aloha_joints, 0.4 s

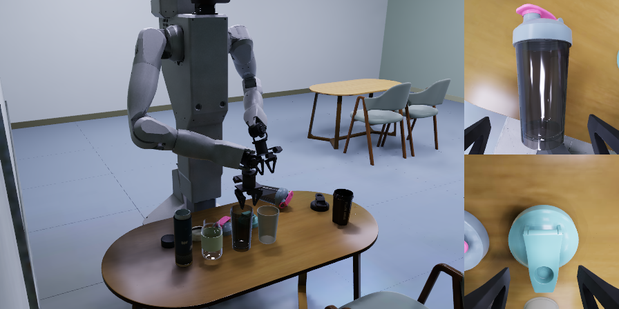R joints -41 -23 87 86 52 20 71, 408 44 89, -1 -1 -100, -1 100 -1, 60. L joints -46 31 -10 -125 65 23 -43, 239 246 143, 48 0 -88, 35 -91 20, 88. Torso joints -243. Base. Head 0 64. Camera 1853 -802 932, -83 44 -34, 47 88 0
[-0.798, 0.547, -0.180, -2.182, 1.133, 0.398, -0.757, 0.98, -0.715, -0.401, 1.520, 1.502, 0.904, 0.352, 1.247, 0.67, -0.243, 0.000, 0.000, 0.000, 0.000, 1.125]

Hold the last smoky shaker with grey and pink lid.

[-0.799, 0.547, -0.180, -2.182, 1.132, 0.401, -0.755, 1.00, -0.721, -0.409, 1.514, 1.526, 0.891, 0.349, 1.267, 0.69, -0.243, 0.000, 0.000, 0.000, 0.000, 1.126]
